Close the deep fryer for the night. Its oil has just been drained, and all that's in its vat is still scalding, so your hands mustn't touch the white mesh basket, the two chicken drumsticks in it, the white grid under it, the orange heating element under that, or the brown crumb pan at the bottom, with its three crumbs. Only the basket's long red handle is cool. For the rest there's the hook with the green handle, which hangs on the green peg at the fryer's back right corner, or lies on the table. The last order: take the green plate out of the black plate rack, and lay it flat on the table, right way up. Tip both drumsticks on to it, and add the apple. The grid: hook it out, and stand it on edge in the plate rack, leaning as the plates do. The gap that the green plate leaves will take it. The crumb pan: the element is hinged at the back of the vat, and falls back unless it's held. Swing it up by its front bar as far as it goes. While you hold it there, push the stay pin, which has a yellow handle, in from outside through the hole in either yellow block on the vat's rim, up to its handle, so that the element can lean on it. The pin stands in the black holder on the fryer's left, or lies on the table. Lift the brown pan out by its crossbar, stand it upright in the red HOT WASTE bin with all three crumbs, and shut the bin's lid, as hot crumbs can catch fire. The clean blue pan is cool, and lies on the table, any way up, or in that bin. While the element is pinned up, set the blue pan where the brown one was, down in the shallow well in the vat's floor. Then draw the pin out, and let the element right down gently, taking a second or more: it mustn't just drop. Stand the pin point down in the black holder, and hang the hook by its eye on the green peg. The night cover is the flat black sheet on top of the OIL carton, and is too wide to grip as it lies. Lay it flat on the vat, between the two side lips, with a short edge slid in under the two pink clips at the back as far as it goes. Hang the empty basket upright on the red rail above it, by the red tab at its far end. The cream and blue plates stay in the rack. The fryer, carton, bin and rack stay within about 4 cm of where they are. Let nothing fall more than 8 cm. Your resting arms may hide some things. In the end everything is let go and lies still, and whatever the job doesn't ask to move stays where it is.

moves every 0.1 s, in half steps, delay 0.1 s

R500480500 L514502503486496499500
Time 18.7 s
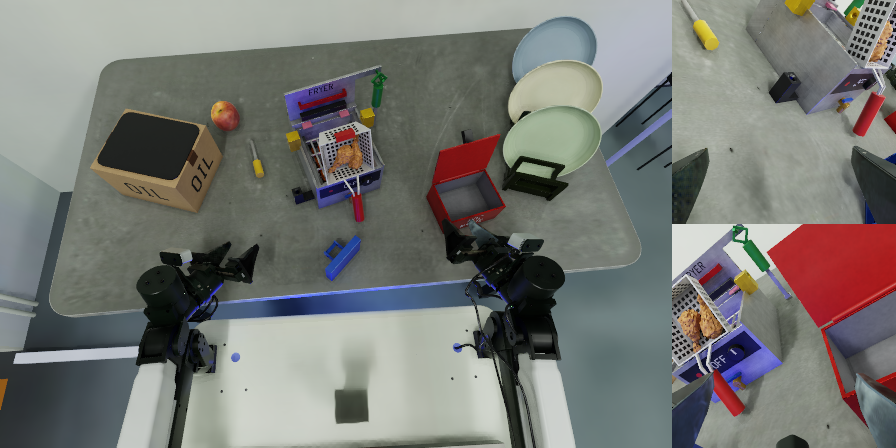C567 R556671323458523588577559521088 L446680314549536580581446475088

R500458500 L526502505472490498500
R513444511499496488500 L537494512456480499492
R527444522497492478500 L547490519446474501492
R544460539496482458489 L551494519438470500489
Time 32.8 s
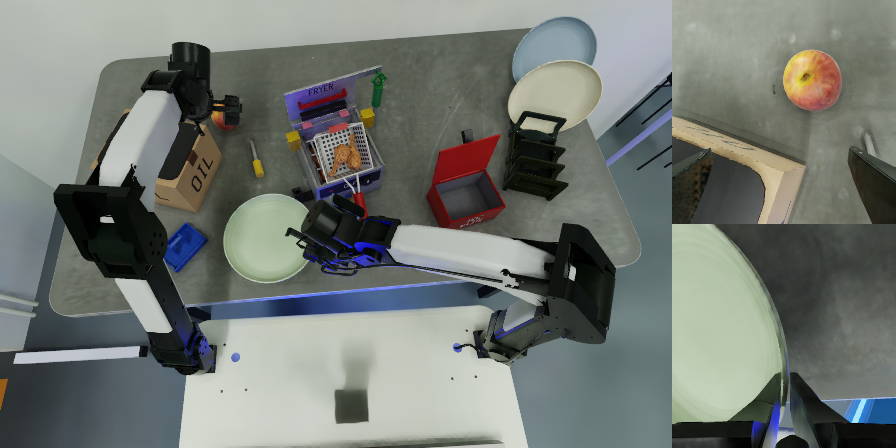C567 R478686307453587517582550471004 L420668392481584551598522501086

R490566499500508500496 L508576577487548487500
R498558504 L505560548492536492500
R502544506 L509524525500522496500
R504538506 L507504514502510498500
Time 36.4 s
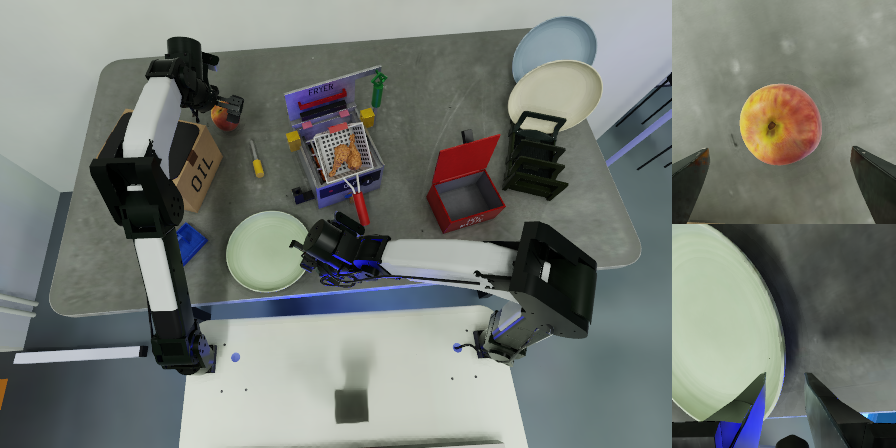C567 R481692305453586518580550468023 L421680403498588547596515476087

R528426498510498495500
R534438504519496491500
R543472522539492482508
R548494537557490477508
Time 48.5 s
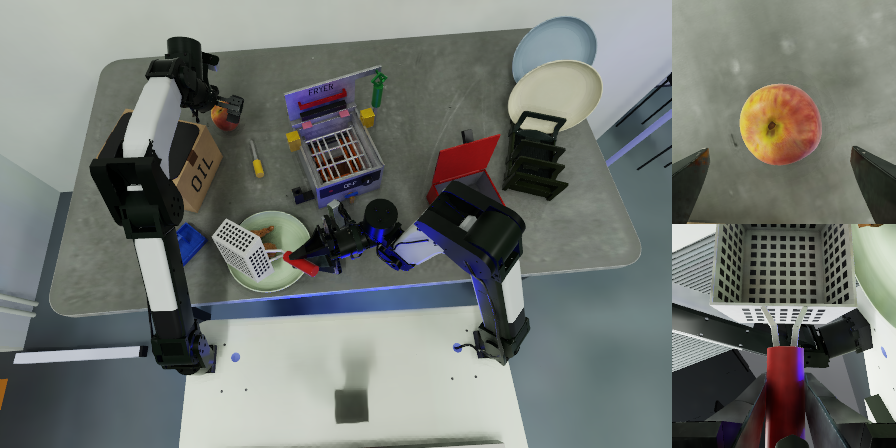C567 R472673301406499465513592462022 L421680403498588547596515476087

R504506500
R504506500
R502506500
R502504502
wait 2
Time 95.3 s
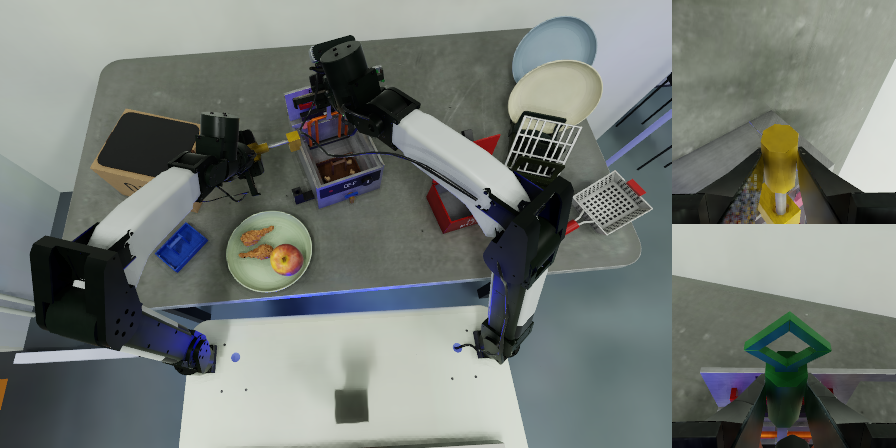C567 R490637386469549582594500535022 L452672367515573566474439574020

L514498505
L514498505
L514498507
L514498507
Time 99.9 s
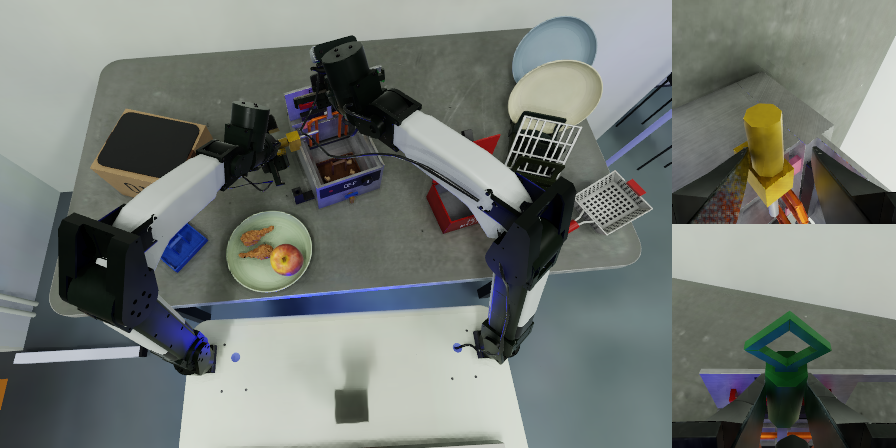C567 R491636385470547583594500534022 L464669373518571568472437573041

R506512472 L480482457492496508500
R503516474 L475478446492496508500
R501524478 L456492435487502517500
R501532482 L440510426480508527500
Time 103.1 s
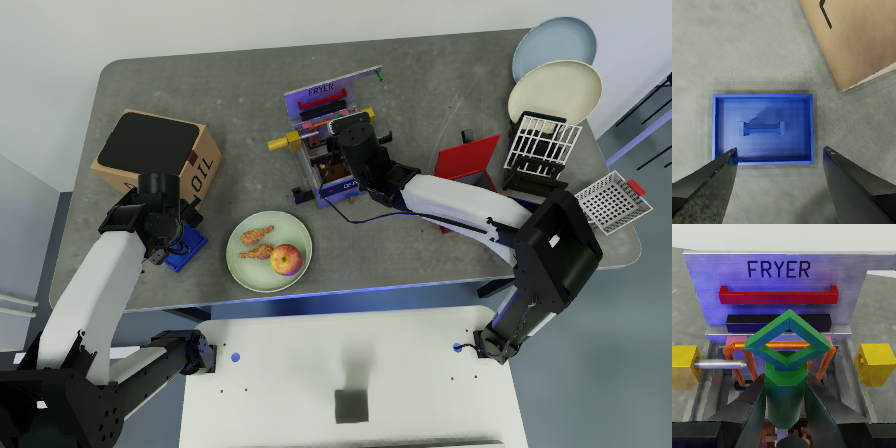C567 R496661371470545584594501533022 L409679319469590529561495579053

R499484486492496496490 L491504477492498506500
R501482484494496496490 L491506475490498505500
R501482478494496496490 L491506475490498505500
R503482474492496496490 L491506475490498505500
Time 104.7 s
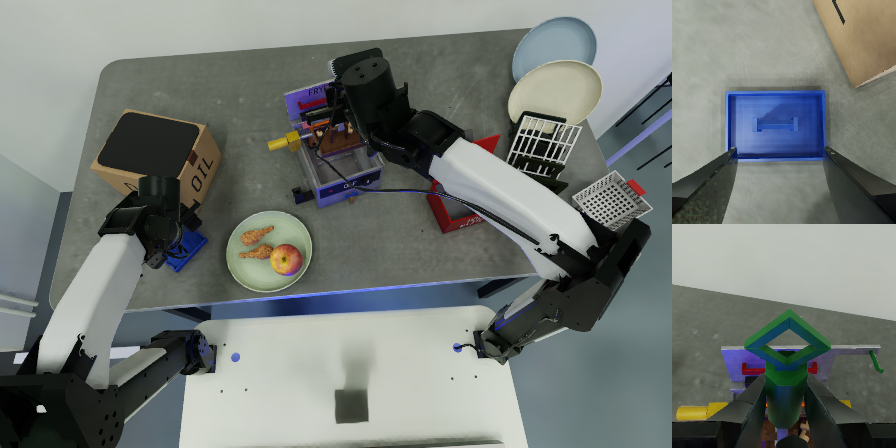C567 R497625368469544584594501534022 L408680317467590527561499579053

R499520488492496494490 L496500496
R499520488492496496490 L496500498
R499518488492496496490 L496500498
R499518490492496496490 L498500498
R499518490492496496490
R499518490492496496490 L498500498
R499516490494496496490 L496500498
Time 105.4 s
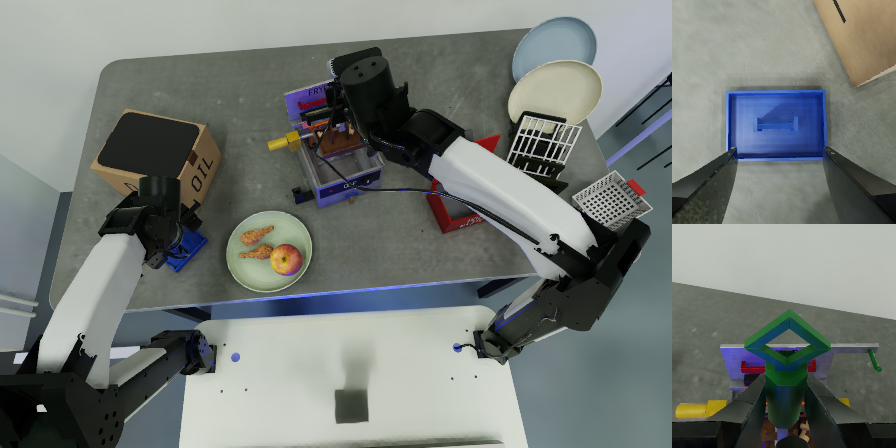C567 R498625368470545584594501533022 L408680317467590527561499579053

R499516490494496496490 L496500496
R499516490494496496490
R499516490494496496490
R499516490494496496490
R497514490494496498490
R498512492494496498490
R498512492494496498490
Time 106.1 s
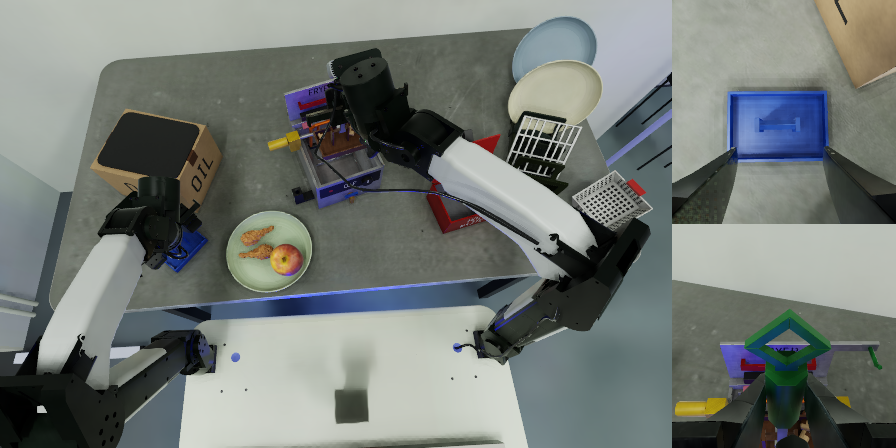C567 R497626367470546584594500534022 L408680317466590527561499579053

R498510492494498498490
R498510492
R498510492
R498510492
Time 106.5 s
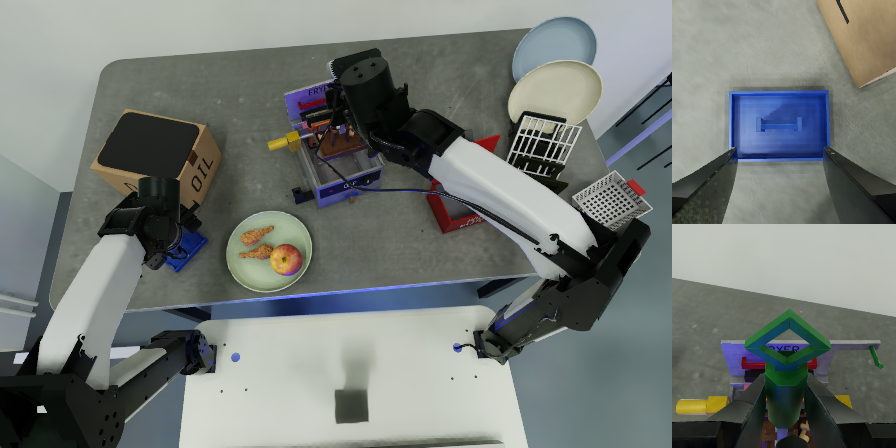C567 R497626367470546583594500534022 L408680316466590526561500579053

R498510494
R498510494
R498510492
R500510492
R498510494
R513512479 L496510504
R528512466 L492522508
R547512449 L487534513
R560512437 L485542517
R564512434 L487542521
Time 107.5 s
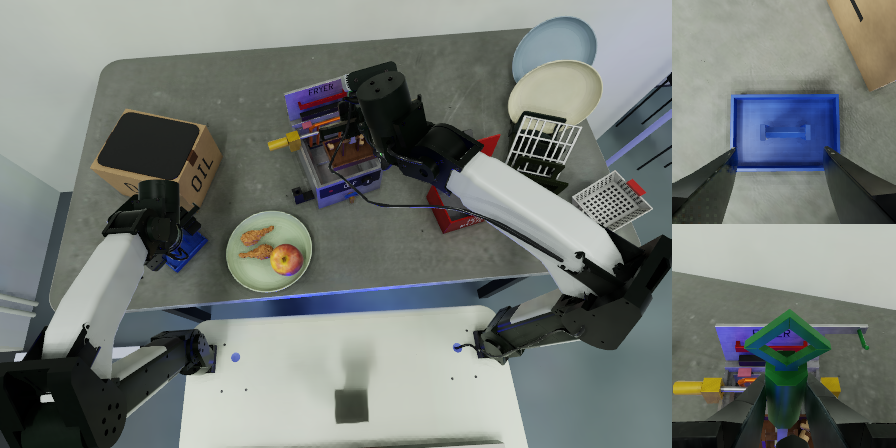C567 R506627359470547583594500534022 L405686317465590524560502580053

R564512434 L489540523
R566516434 L491530520
R568520434 L495522516
R572522438496500496490 L499512512
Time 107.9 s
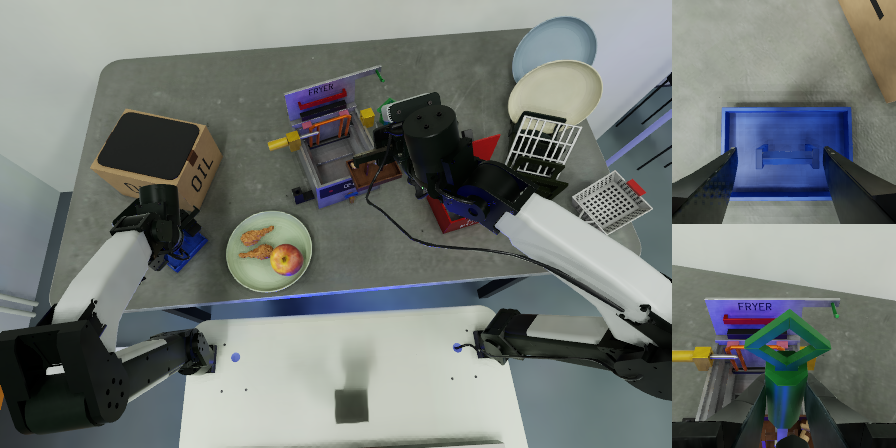C567 R519628347469546583594501534022 L402692319465590525560501580053

R573524442496500496490 L504504508
R575528446494500496490 L506500504502502498460
R575528448494498496490 L506500504500502498460
R577534456494498496490 L504486504500502498461
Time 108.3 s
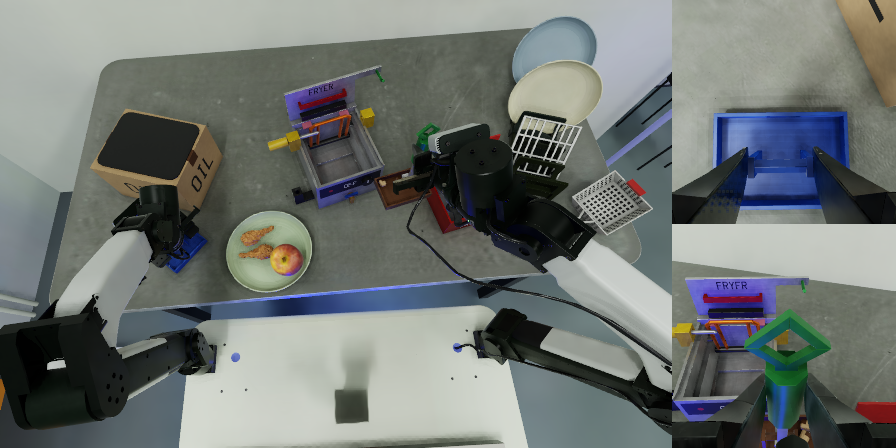C567 R534630337471545584595501532022 L402693320465590526560501580038

R578536462494498496490 L504470502500502498463
R579538478494498496490 L504446504502500498463
R579538490494496498490 L506432504502500498463
R574536506494494498490 L538434500502506498490
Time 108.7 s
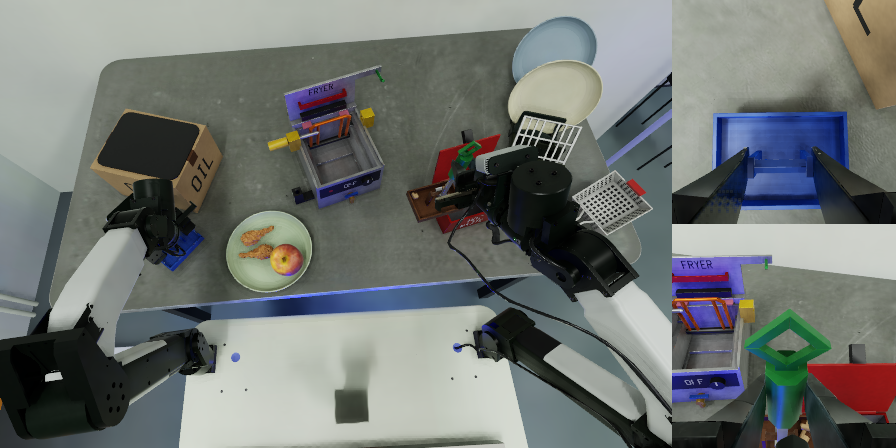C567 R552635335476546585596500527022 L402684320465590526561501579038

R567532516496492498490 L570440496504510500490
R561526527498490500490 L594444499504514500490
R558524537498490500490 L602444506506514502490
R538518532500490500490 L607446516508514504490
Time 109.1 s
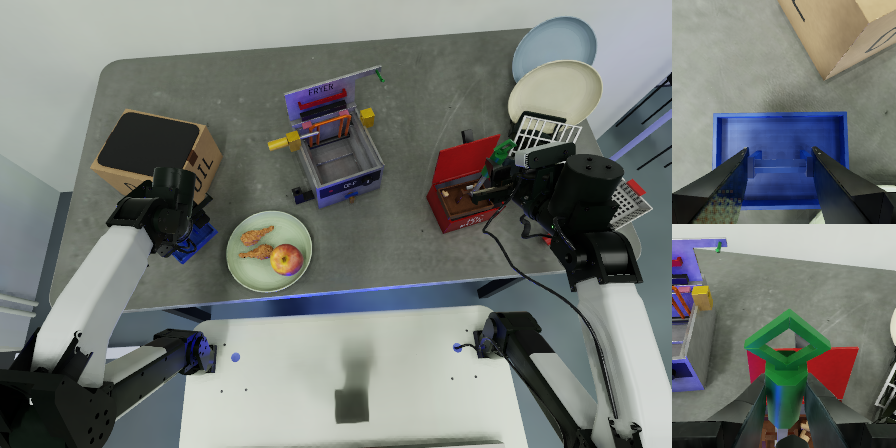C567 R568640341478548585597500526022 L419673321468589532570499571038

R523512523500490502490 L605450524510514505490
R504506508500490502490 L602454534510514505490
R494502498500492502490 L602456542510516505490
R486498493500494504490 L603462552510516505490
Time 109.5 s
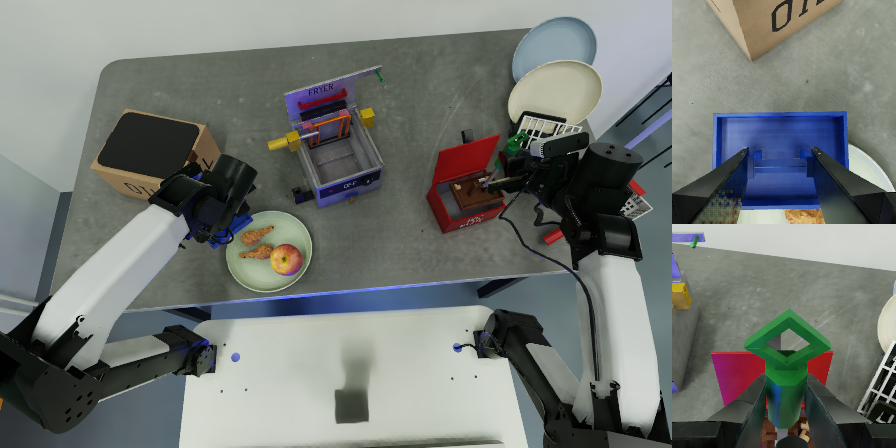C567 R572642345476548585596498528022 L440664327470586541579498561038

R488500493498494504490 L603468558508516504490
R488502493498494504490 L601474562508516506490
R488504493498496504490 L601478564508516506490
R488504493498496504490 L600482566508516504490
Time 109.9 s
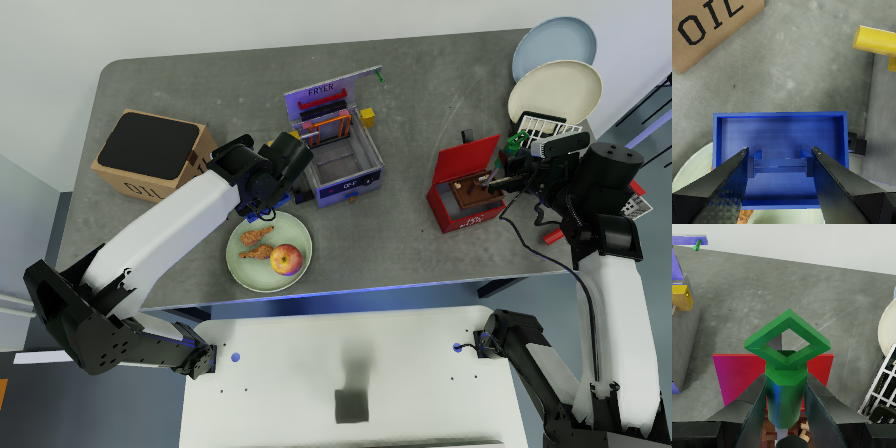C567 R572641345476547585596498528022 L461659339473584548586499551038

R490504493498496502490 L600486568508516504490
R490506493496496504490 L600490568508514504490
R490506493496496504490 L600492568506514506490
R490506491496496504490 L600496566506514506490
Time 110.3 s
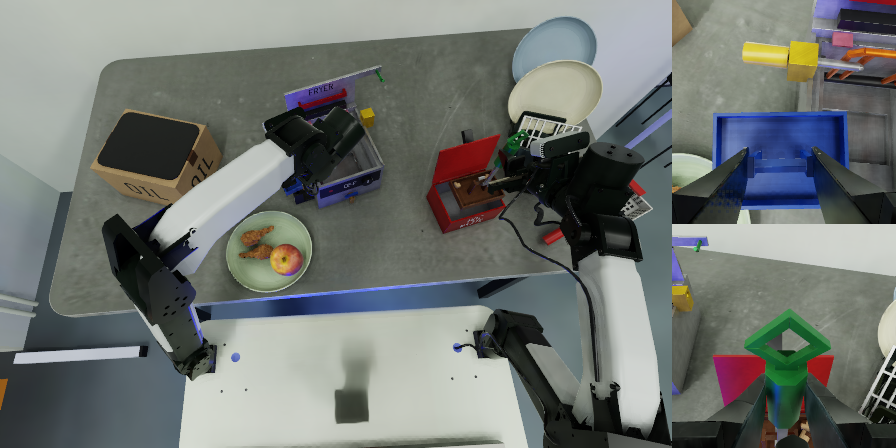C567 R572641345476547585596498528022 L481657353477581554590498543038

R490504491496496504490 L598500566506516506490
R490506491496496504490 L575504550504512506490
R490504493496496504490 L552506537502508506490
R490504493498496504490 L525504517500504506490
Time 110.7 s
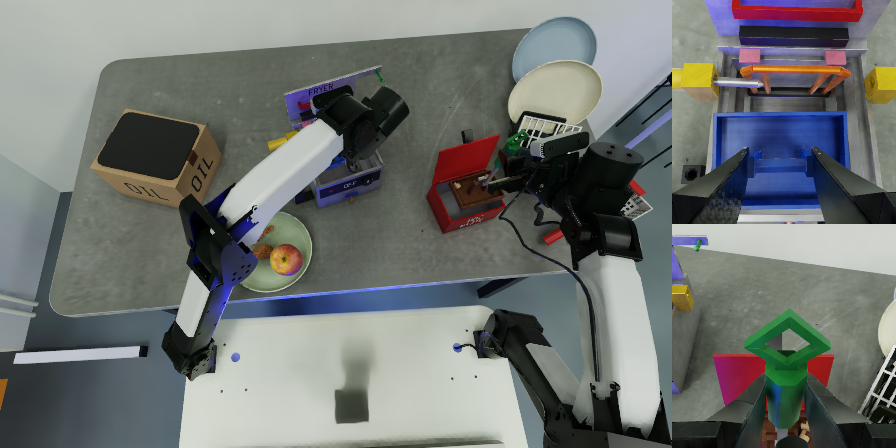C567 R572641345476547585596498528022 L497657364480579558593498536038

R490504491498496504490 L508504504
R490504491496496504490
R490506493496496504490
R490506493496496504490
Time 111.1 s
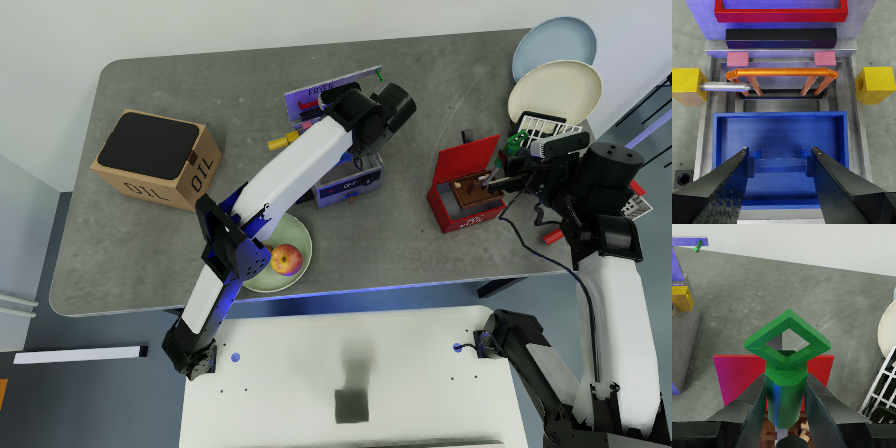C567 R572641345476547585596498528022 L498658364479579558594500535038

R490506493496496504490 L504502502
R490506493496496504490 L504502502
R490504493496496504490
R490504491498496504490
R490504491498496504490
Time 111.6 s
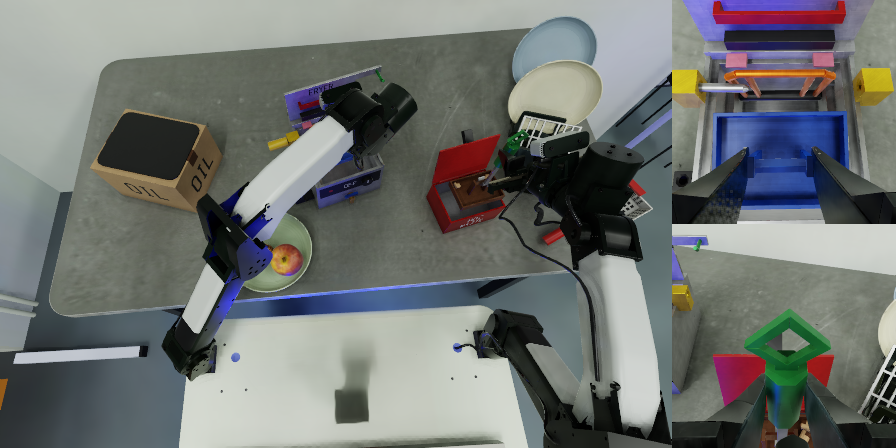C567 R572641345476547585596498528022 L498658364479579558594500535038

R490506493496496504490
R490506493496496504490
R490506493496496504490
R490504493498496504490
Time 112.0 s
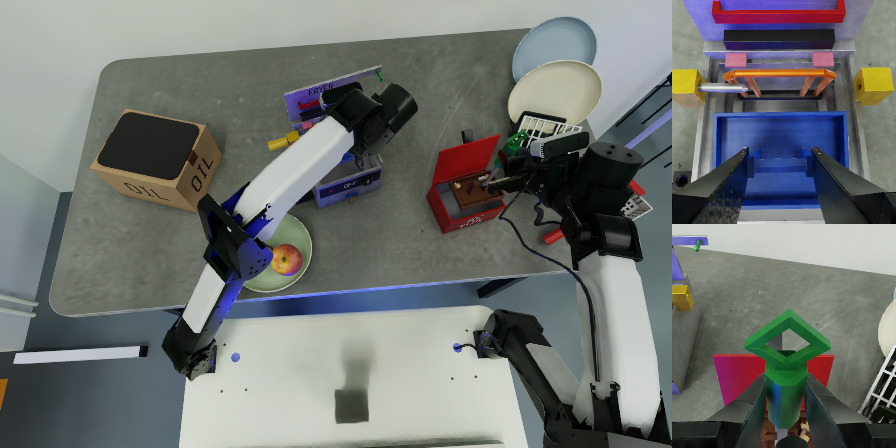C567 R572641345476547585596498528022 L498658365478579558594500535038

R490504493498496504490
R490504493498496504490
R490506491496496504490
R490506491496496504490
R490506493496496502490
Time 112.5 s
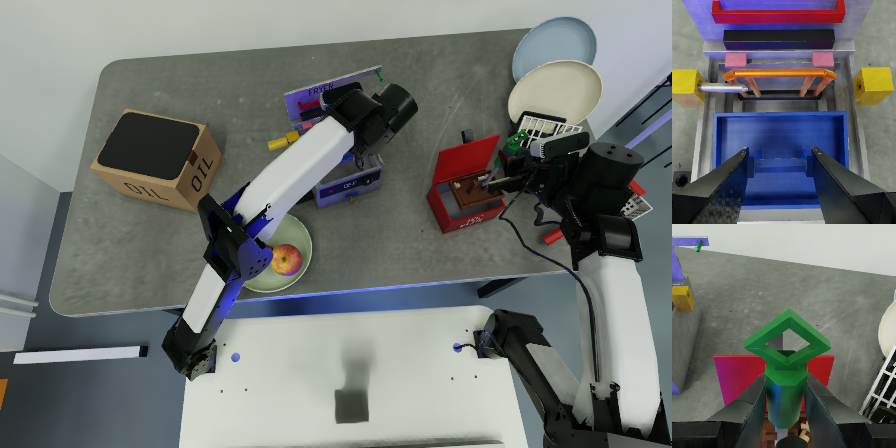C567 R572641345476547585596498528022 L498658365478579558594500535038

R492504494
R492504494
R492504494
R494502496
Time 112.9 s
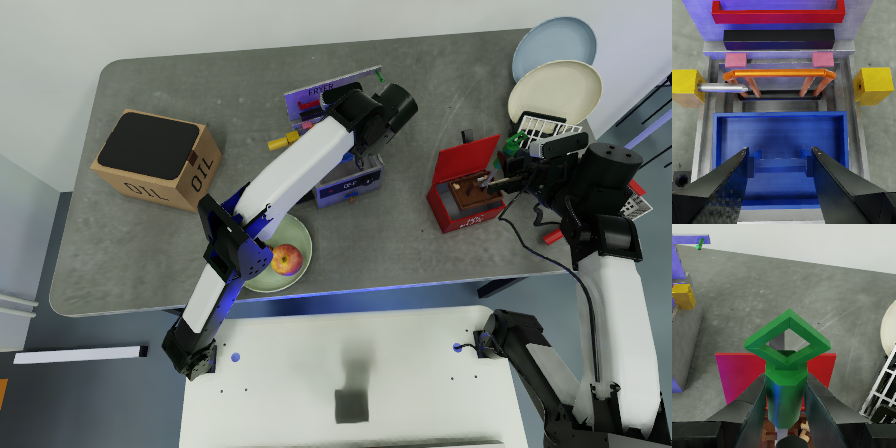C567 R572641345476548584596499529022 L498658365478579558594500535038

R494502496
R494502496
R494512496 L498510502498500498490
R494522496 L498520502496500498490
R494536496 L498534506492500496490
R494540498 L500540508488500493490
R494542500 L499544510488500493490
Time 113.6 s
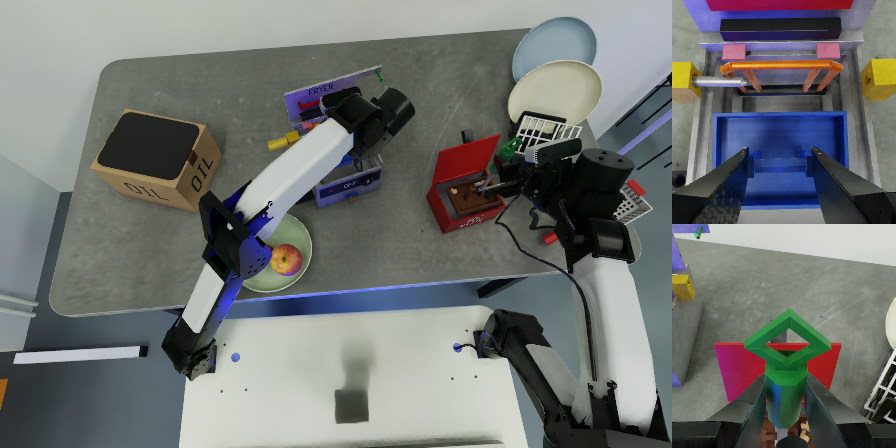C567 R572648344475549584596499529022 L498663366479581555594501535038

R494542502500496502490 L500550508486500493490
R494540502 L500552508486500493490
R494538500 L499550510486502493490
R494534500 L499546512488502493490
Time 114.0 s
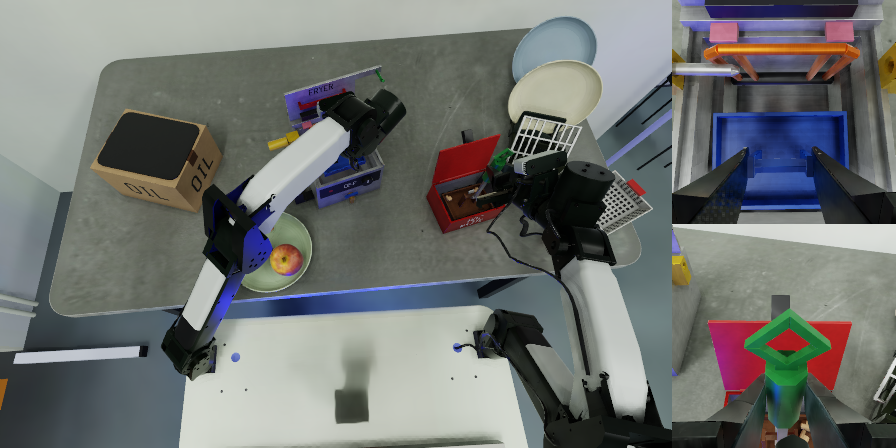C567 R571656344474549583596500529022 L497672367481585549594501535038

R494528500 L499544510490500495490
R494526500 L499542510490500495490
R494524500 L500542508490502495490
R496524500 L499542510492502496490
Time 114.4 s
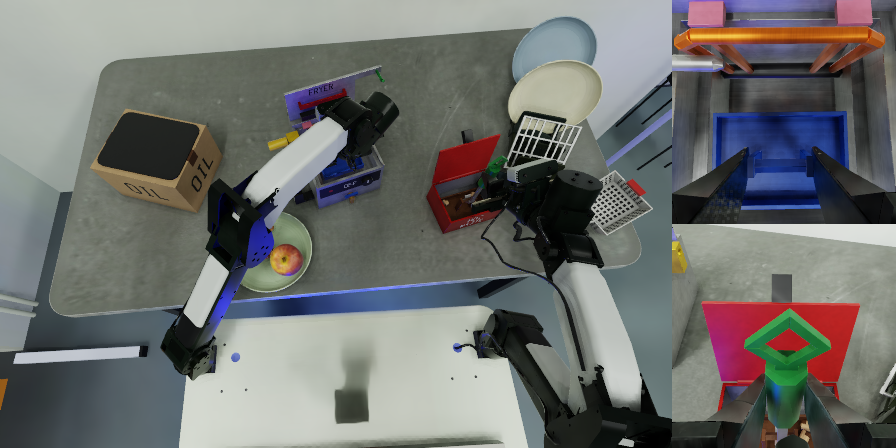C567 R571661345474549583596500530022 L496679370482588545594501535038

R496526500 L499540510492500496490
R496524498 L502534508494500496490
R496520496 L500526504494500496490
R494512498 L502512502496500496490
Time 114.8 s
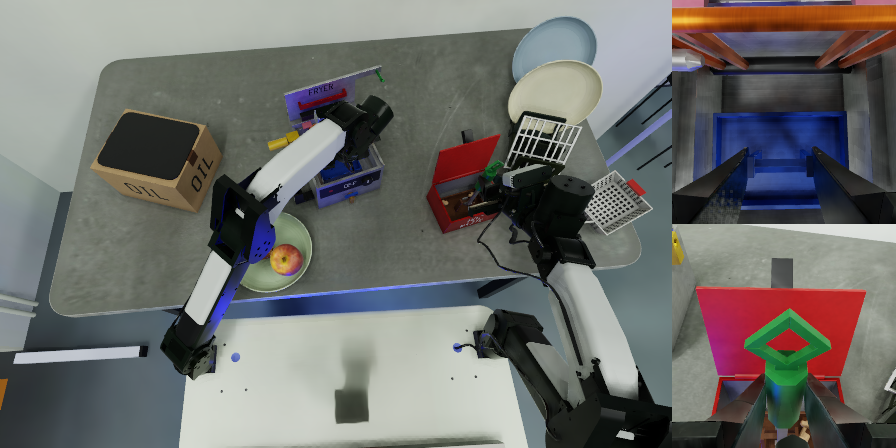C567 R571664345474548584596499530022 L496685371483589542594501535038

R494508496 L502510500
R499506490 L502506498
R501506482
R502510470
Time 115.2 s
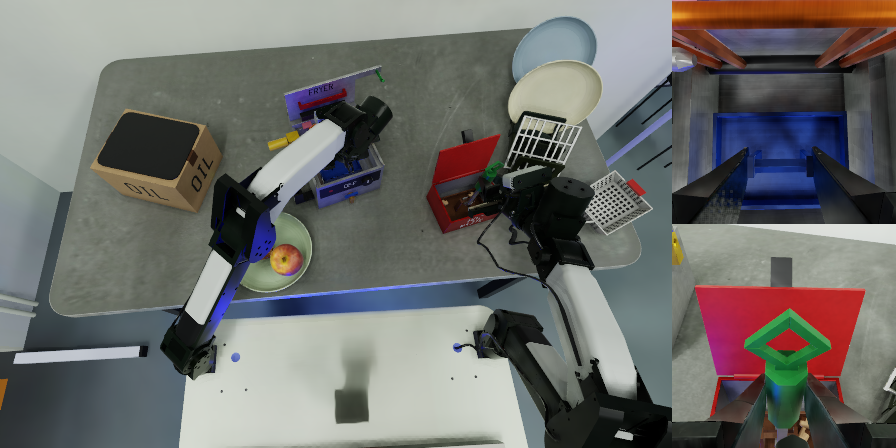C567 R572664344474547584596499529022 L496686372483589542594502535038

R502512462
R502512466496496502490
R499510474496496502490
R495510484496496502490
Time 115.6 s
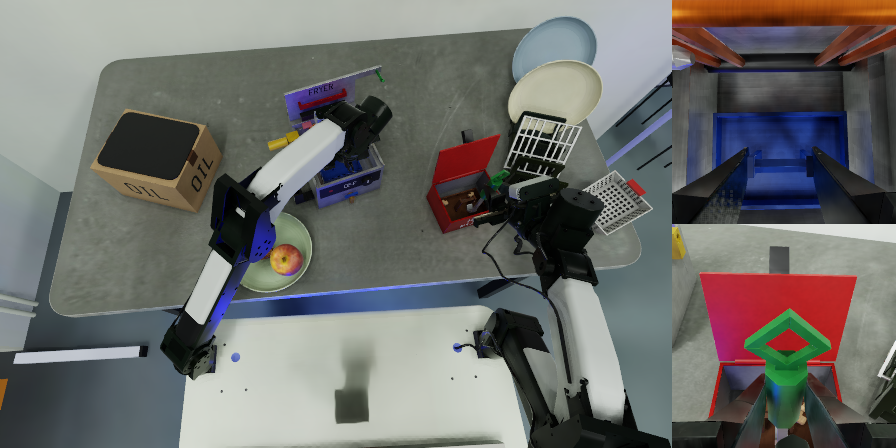C567 R573664340475547585596499529022 L496686371484590541594501535038

R495510490
R494498492
R494486494
R494466494
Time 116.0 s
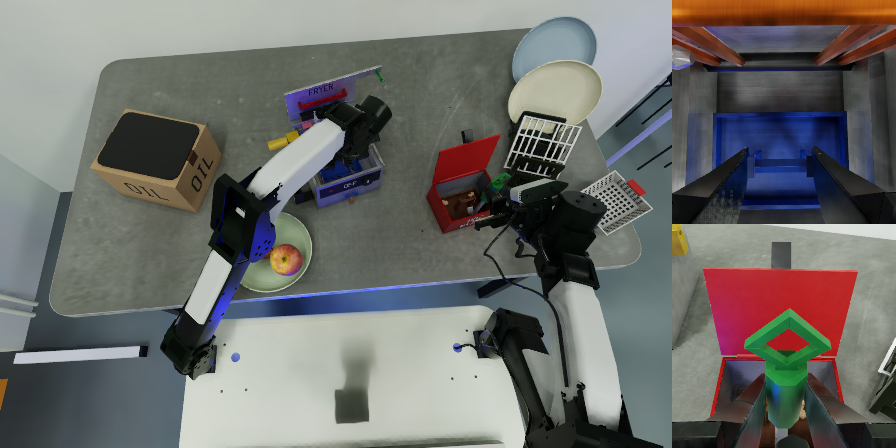C567 R573663339474548584596499530022 L496686371484590541594501535038

R494456494
R494452494
R492452494
R492448494494498502490
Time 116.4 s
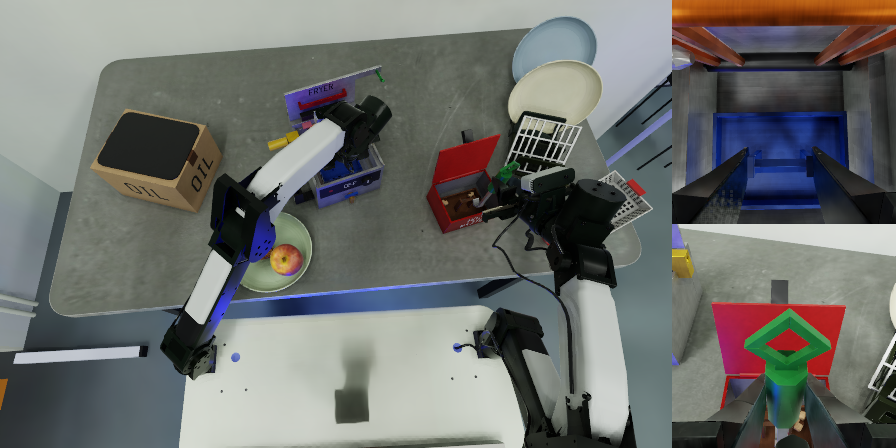C567 R573652339474547585595498530022 L496686371484590541594501535038

R492446494494498502490
R494460494494498502490
R496476496494498504490
R496494494494498504490
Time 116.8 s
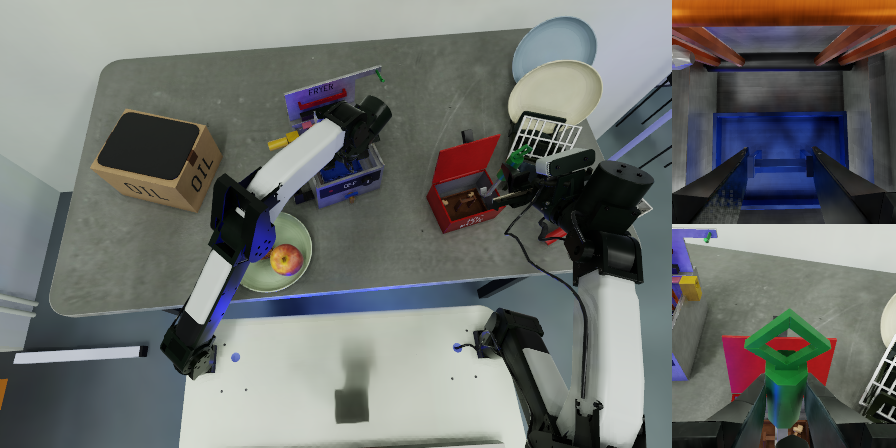C567 R573641339474547584595499530022 L496686371484590541594501535038

R494502494
R494508494
R494506496
R494506496
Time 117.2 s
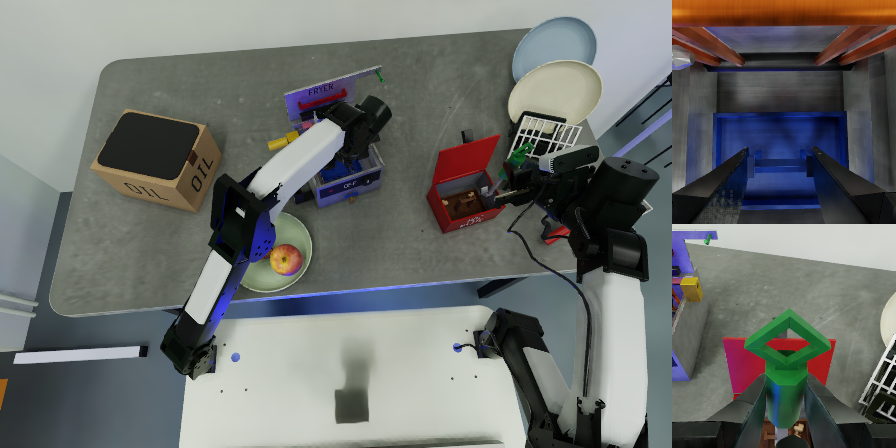C567 R573641339474547584595499530022 L496686371484590541594501535038

R494506496
R494506496
R494506496
R494506496
R494504496
R496504498
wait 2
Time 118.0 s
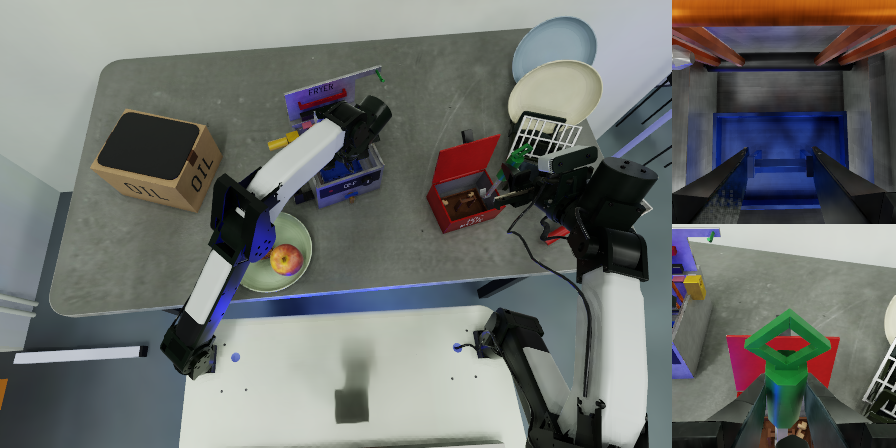C567 R572642338473548583595500531022 L496686371484590541594501535038

hold
L500506500
L500512500
L500514500
L500514500
L500516502
L500510502
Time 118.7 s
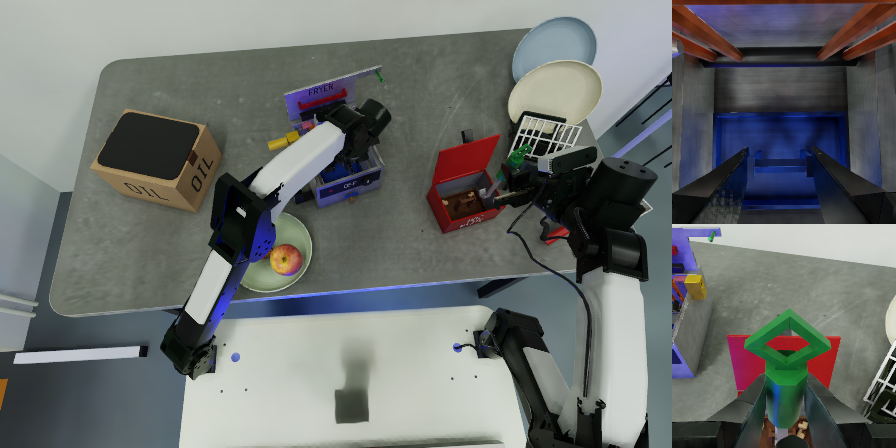C567 R572642338473548583595500531022 L496689371484590541594501535038

L500510502
L500512500
L500514500
L502514500
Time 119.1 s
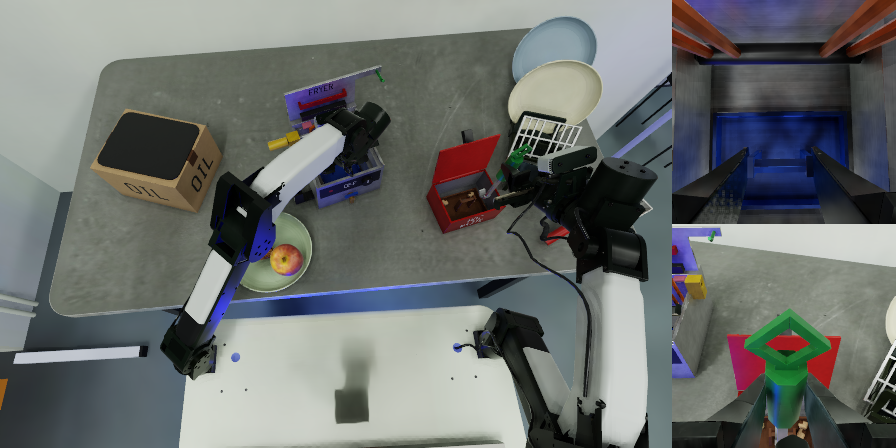C567 R572642338473548583595500531022 L496691371484590541594501535038

L502510500
L500508500
L500508498
L500506498
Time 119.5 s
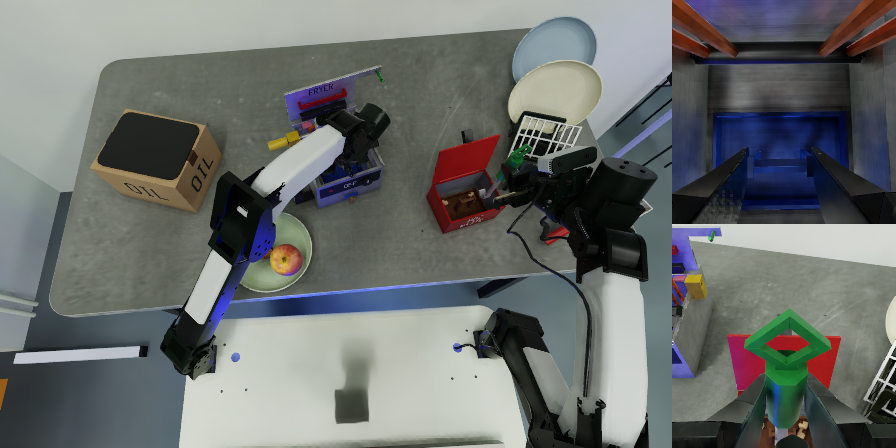C567 R572642338473548583595501531022 L496691372484590541594500535038

L500508498
L500506498
L500506500
L500508498
L500508498
L500508500
L500508498
L500506498
L500508498
L500508498
L500508498
L500508500
L500508498
L500506498
L500506498
L500508498
L500508498
L500508498
L500508498
L500508498
L500506500
L500506498500500500517
L500506498500500500517
L500506498500500500514
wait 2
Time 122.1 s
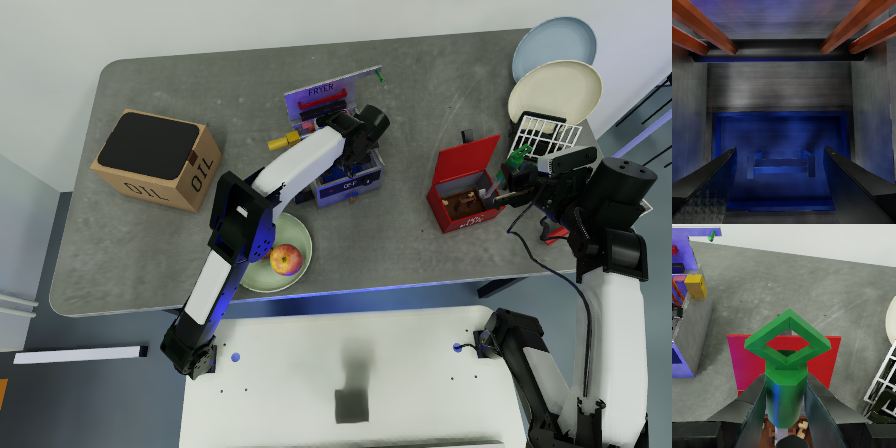C567 R572642338473548583595500531022 L496692371484590541594500535053

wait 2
L500484496
L502470494
L505448488504500500500
L505432484506500502500
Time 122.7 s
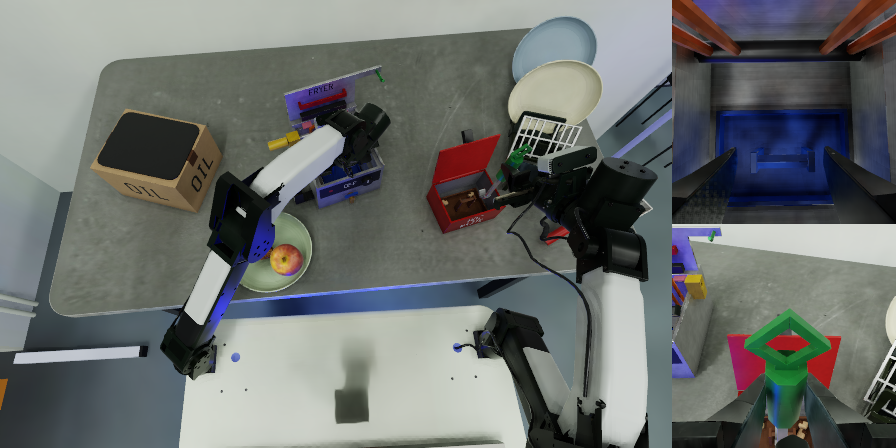C567 R572642338473548583595500531022 L496688370484590541594500535053

L507418474514500505500
L508412466518498509500
R474490495 L494418470518488497500
R448478491 L477428477517478483500
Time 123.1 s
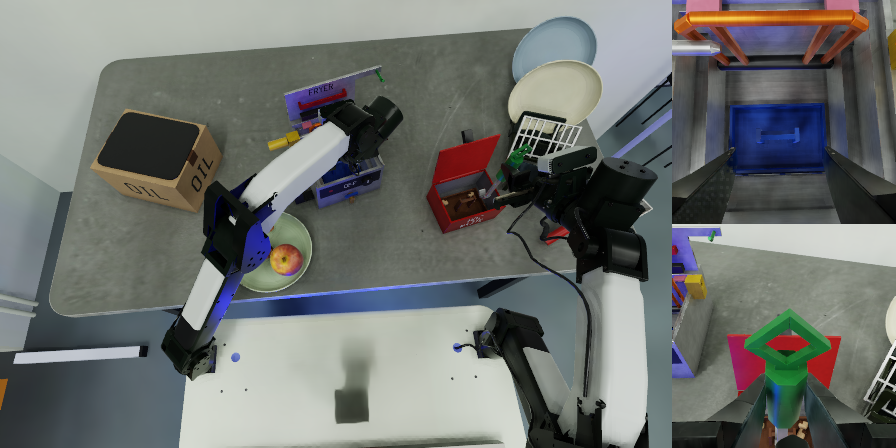C567 R571642338472548583595500532022 L498674365483586548594499534053

R420466499 L454442493516466465500
R401462508500506500490 L446456505515458453500
R394468526500506502490 L448470507513456445495
R399476544500510502490 L452476505513458443495
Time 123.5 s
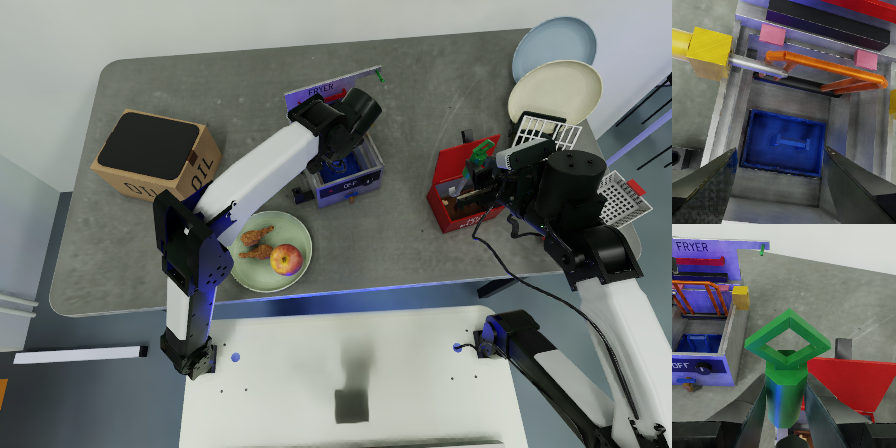C567 R549636338468549581593500537022 L488664363492584554579472555052

R398484560502510502490 L452480503513458441494
R400486566504508502490 L452482505513458441500
R400492570506506504490 L454488507513458441500
R400496574506506504490 L454492507513458443500
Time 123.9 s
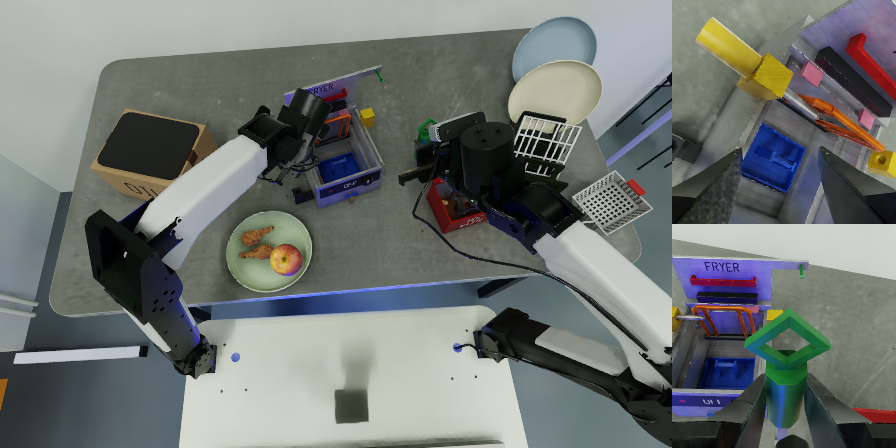C567 R530636348468551580593500537022 L478661363505580559550447568046

R399500576504506504490 L452498507511458443495
R399504576504504502490 L452502507513458441495
R401508577504504502490 L452508507513458441500
R401512579504504502490 L452510507513458441500
